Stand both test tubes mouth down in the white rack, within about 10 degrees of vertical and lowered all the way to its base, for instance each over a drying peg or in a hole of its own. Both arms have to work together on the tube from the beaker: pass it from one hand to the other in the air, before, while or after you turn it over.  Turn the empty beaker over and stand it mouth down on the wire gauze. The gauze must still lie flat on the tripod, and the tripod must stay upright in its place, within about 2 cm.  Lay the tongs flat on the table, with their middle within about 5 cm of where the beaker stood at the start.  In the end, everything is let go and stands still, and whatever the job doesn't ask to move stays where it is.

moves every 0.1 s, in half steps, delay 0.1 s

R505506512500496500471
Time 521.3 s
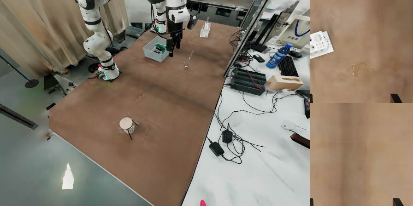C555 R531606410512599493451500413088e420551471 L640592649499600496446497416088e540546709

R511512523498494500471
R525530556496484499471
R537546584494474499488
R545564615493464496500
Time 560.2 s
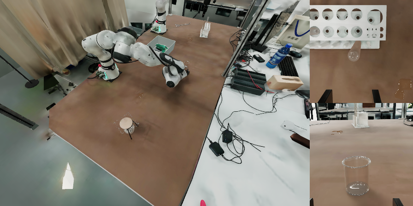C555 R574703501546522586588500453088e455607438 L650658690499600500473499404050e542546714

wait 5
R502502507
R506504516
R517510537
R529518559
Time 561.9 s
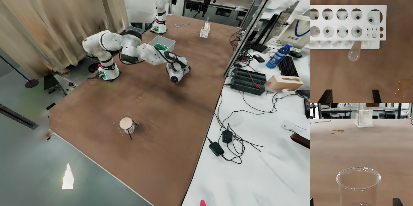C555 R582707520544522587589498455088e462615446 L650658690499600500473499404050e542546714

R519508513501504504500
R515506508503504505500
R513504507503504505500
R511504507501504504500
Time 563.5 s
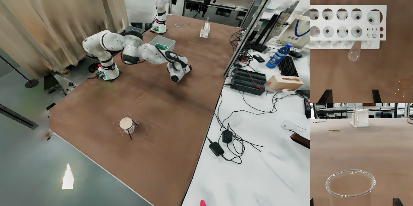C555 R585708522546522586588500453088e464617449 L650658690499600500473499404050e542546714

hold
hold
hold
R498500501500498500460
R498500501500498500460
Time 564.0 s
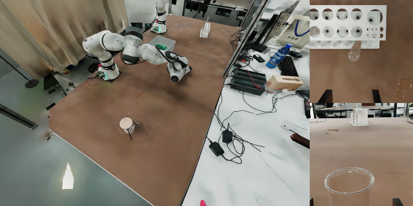C555 R585709521546523586588500453088e464617449 L650658690499600500473499404050e542546714

R498498501500498500460
R498498501502498500460
R498496500502498500460
R498496500502498500460
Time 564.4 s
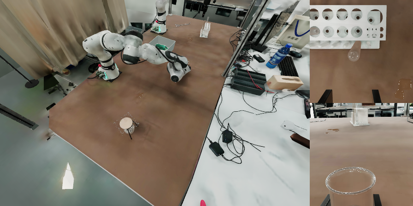C555 R585709522546523586588500453047e464617449 L650658690499600500473499404050e542546714

R498498500500498500460
R496496501500498500460
R496498501500498500460
R496498501
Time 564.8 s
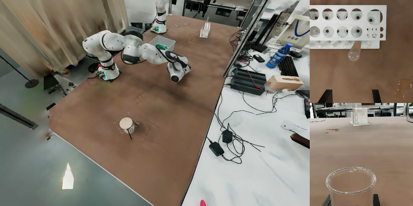C555 R585709521546523586588500453045e464617449 L650658690499600500473499404050e542546714

R496498501
R496496501
R496496501
R496486501
R496474501
R491448494
R485424486498494501490
R455410449492486506490
R423408414484476513490
R384420378476466521490
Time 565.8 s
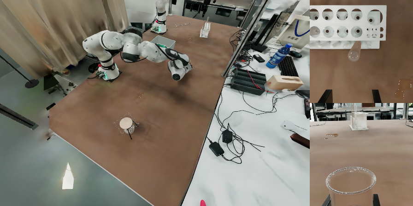C555 R586701519544523587589501454045e463612449 L650658690500600500473499404050e542546714

R362430354470460528490
R349440344467460533490
R348446348464462536490
R353454356461464540490
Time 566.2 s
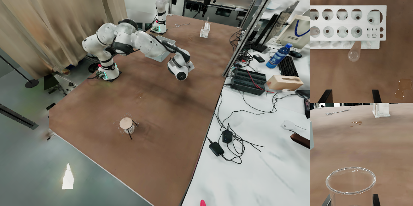C555 R572690498524538589595507471045e456597446 L650658690500600500473499404050e542546714

R358458361459466541490
R364460361458468543490
R371460356456470545490
R375462351453472548490
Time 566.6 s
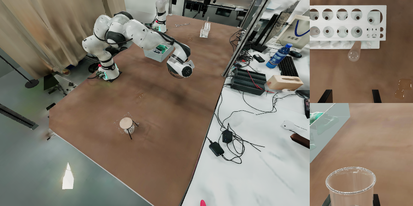C555 R553683476500557582596522485045e451586446 L650658690500600500473499404050e542546714

R379464350450474549490
R383466351448476549490
R385466349446478550490
R384466347442480549490
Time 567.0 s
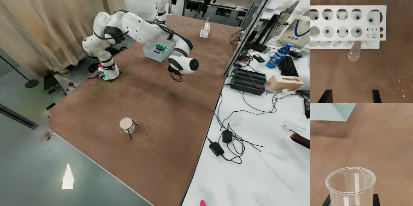C555 R535678454474572565590542490045e450583447 L650658690500600500473499404050e542546714

R384466345440484551490
R382464345438486550490
R380462344436488550490
R380462344432490549490
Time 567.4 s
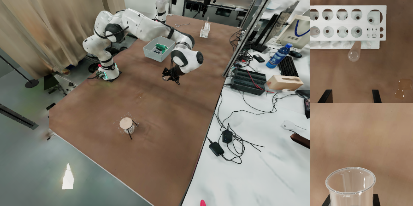C555 R519673431451578538579559482045e451583450 L650658690500600500473499404050e542546714

R379460344430492548490
R378460346428492548490
R376460347426494547490
R371462350424494547490
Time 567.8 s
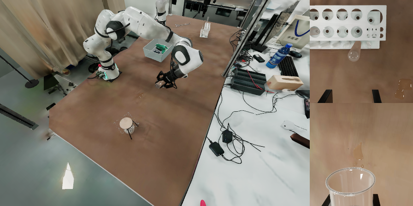C555 R504669407432573508566565462045e453583453 L650658690500600500473499404050e542546714

R366462353425494545490
R366462353423494543490
R366464353422492540490
R366464351420490538490
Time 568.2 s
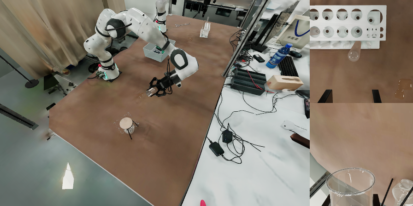C555 R488665384418554480553557437045e454583455 L650658690500600500473499404050e542546714

R368466353418490537490
R371468356417488535490
R376472355417486535490
R380478354417484535490
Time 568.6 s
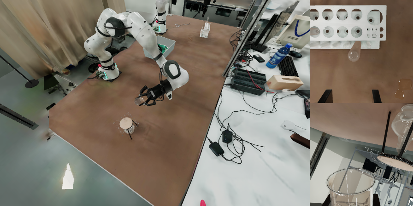C555 R471660361412526460547534419045e454584454 L650658690500600500473499404050e542546714

R384484353417484535490
R407498380433486530490
R429510406448488526490
R461516443470490519490
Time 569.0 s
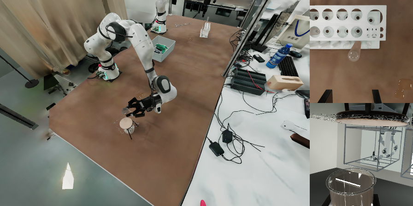C555 R455658342413495450549505413045e456591450 L650658690500600500473499404050e542546714

R484514465484494513490
R495506478494496507490
R496496483499496506490
R491490485499498506490
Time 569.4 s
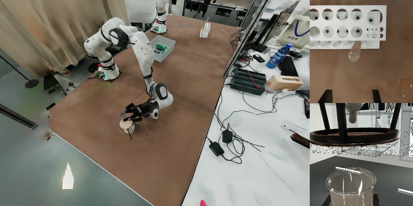C555 R453662338415487449552499414045e458598448 L650658690500600500473499404050e542546714

R489490487500498506490
R487492486500498506490
R486492488500498508490
R486492488500498508490
R486492488500498508490
R486492488500498508490
R486492488500498508490
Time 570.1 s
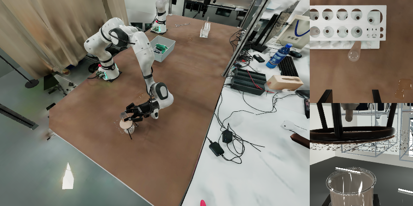C555 R453661338415487449552499415045e458598448 L650658690500600500473499404050e542546714

R484496490500500506490
R485498492
R489500495
R492500498
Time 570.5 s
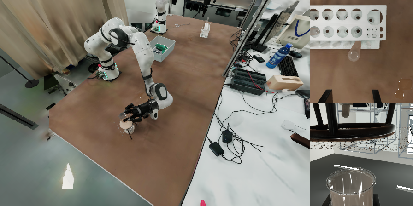C555 R452660336416485448552499415045e458598448 L650658690499600500473499404050e542546714

R494500499
R494500499
R494500499
R494500499
R496500499
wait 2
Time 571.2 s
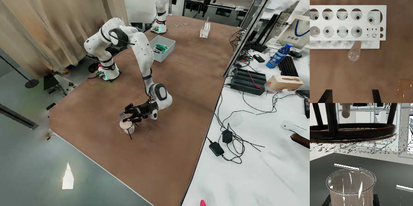C555 R452660336416485448552500415045e458598448 L650658690499600500473499404050e542546714

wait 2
R500504500
R500508500
R501520502
R501532502
R503540503
R505546503
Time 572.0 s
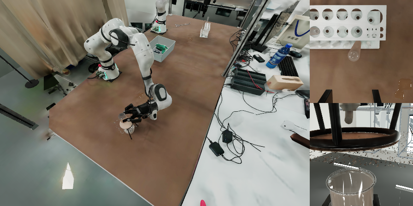C555 R451662336416484448552501415045e459599447 L650658690499600500473499404050e542546714

R506542501
R506538500
R505532497498502493490
R505528497496502493490
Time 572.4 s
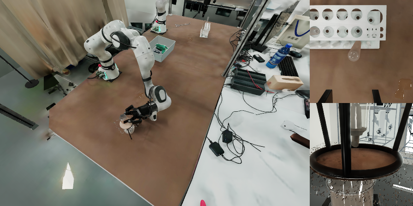C555 R451667337417483447553504415045e460602447 L650658690499600500473499404050e542546714

R505524497496502493490
R502520499496502491490
R502518500496502491490
R502516500496502491490
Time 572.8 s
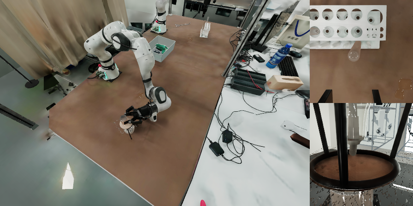C555 R452668337417482447553504415045e460604447 L650658690499600500473499404050e542546714

R502514500498502491490
R502514500498502491490
R502514500498502491490
R502514500498502491490
R502514500498502491490
R502514500498502491490
R502512500498502493490
R500510502497502495490
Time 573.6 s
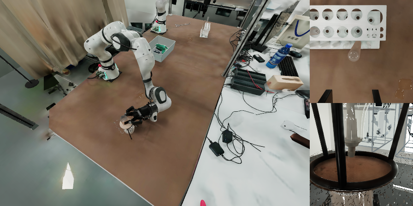C555 R452669337417483447553502415045e460604446 L650658690499600500473499404050e542546714

R500508502
R500506502
R500506502
R500504502
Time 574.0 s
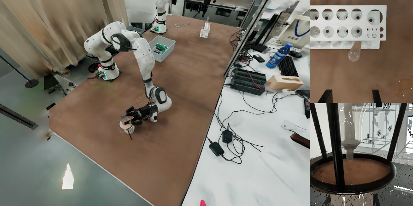C555 R452670336416484447553501415045e460604446 L650658690499600500473499404050e542546714

R500504502
R500504502
R499504504
R499504504
R499504504
R499504504
R499504504
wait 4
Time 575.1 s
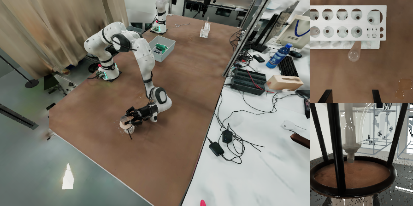C555 R452671337416485448553500415045e460605446 L650658690499600500473499404050e542546714

hold
hold
R500496500500502500530
R500496500500502500530
R500496500500500500530
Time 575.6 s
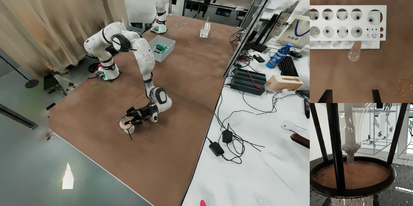C555 R452671337416485448553500415048e460605446 L650658690499600500473499404050e542546714

R498496500500500500523
R498498501501500502510
hold
hold
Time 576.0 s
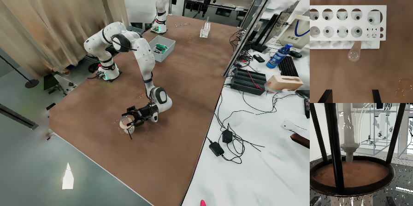C555 R452671337416485448553500415075e460605446 L650658690499600500473499404050e542546714

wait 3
R498498501
R498496501
R501496502 L495498513501498502485
R507494506 L490496524501496504485
R519490513 L477492560503490511485
R532486520 L462486592504484516500
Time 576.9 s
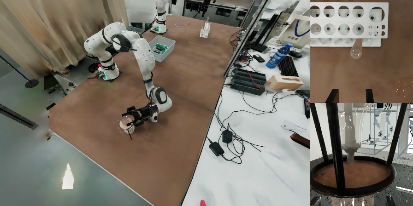C555 R452671337416485448552500415075e460605446 L649658692497600500474499403035e542546715

R548478529 L448488625505480522500
R561474536 L439488645504476524500
R572464543 L430498656506474526500
R575458546 L425506658506474526500
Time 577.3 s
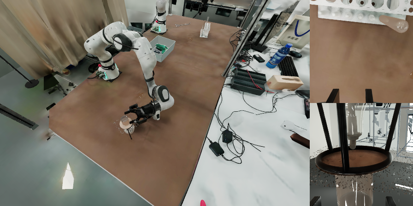C555 R458668340416483448553500415075e461605448 L642658710484599500486498401034e542546717

R577450546 L424520656504474526500
R575446546 L426534655504476526500
R559454536 L428554655503476528500
R543462527 L428572655503476530500
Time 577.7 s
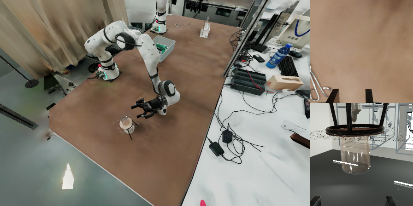C555 R469662347417482448553500415075e464605453 L631660734471596497502498400034e543547721

R523476514503502497500 L434586648503476530500
R509486506503502497500 L440590642503478530500
R501490502505502497500 L454582618502482525500
R500492502505502497500 L465572598501484521500
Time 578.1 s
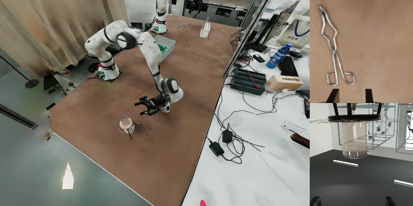C555 R473659349417482448553500415075e464605454 L620672757458591492516498401034e552549724

R500492502505502497500 L480552565500488516500
R500492502 L490536541499492510500
R500492502 L498518516499496506500
R500492502 L503506503
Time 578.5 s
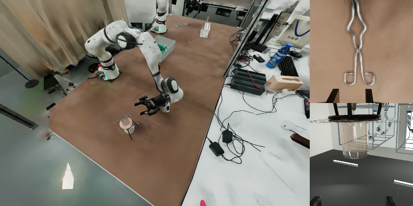C555 R473659349417483448553500415075e464605454 L615680769451587490522501402034e562554726

R500492502 L503500497
R500494502 L501498496
L501498494
L500500494
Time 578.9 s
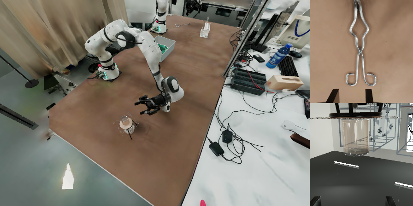C555 R473657350416484448552500415075e464604454 L616681770450586490522502402034e564555727

R498506500 L500500494
R496506499 L500500494
R496504499 L500500494
L500500494
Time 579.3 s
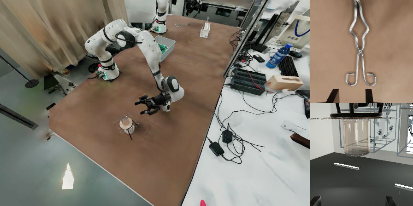C555 R473658350416485448552501415075e464603454 L616681770451586490522501402034e564555727

L499500496
hold
hold
hold
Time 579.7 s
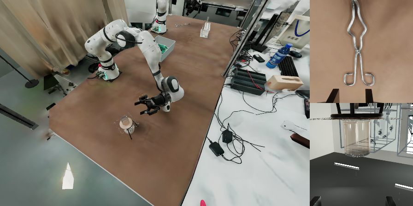C555 R473658350416485448552501415075e464603454 L616681769451586489522500403034e563555727

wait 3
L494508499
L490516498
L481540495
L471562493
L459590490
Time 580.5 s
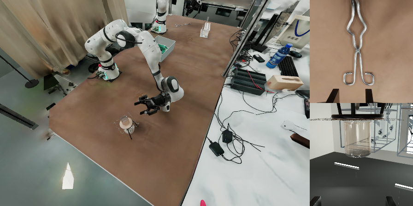C555 R473658350416485448552501415075e464603454 L615682769450586488523500403034e564555727

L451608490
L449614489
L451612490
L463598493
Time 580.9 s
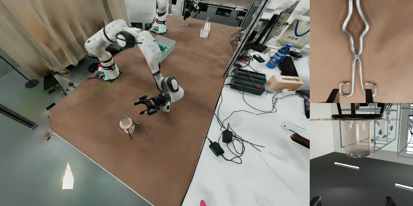C555 R473658350416485448552501415075e464603454 L608696767450586488523500403034e567557727

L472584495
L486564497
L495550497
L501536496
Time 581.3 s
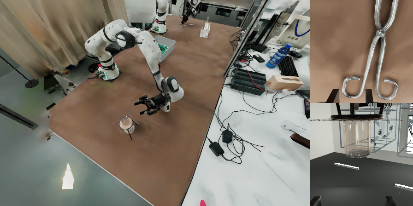C555 R473658350416485448552501415075e464603454 L603708767450586489523501403034e572561726

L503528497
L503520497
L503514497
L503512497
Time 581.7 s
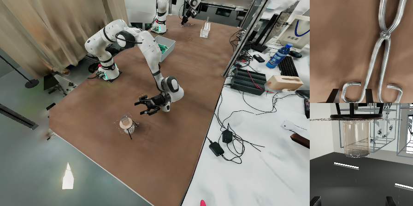C555 R473658350416485448552501415075e464603454 L603710766449586489523501403034e574562726

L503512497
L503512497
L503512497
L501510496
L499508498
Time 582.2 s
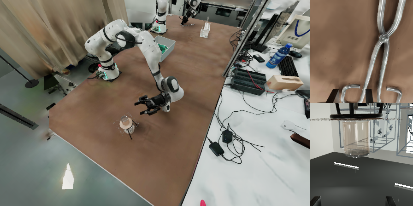C555 R473658350416485448552501415075e464603454 L604711766450586489522501403034e574562727

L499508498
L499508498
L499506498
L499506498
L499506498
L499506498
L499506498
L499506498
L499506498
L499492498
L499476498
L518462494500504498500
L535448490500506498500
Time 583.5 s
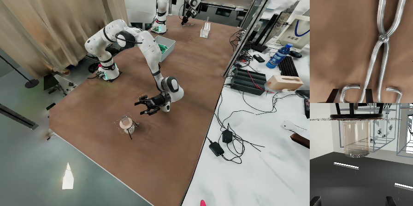C555 R473658350416485448553501415075e464603454 L604711766451586489522500403034e574562727

L568450482500512500500
L590456477502516500500
L585476480501516502500
L569496487503514505500
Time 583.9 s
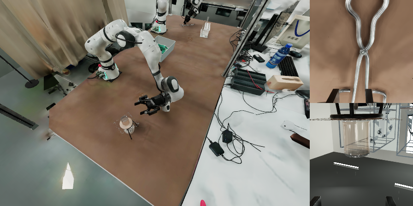C555 R473658350416485448553501415075e464603454 L613706764453588490518499402034e574562726

L540516498502508507500
L517530506504504509500
L506532508502502509500
L504528507502500507500
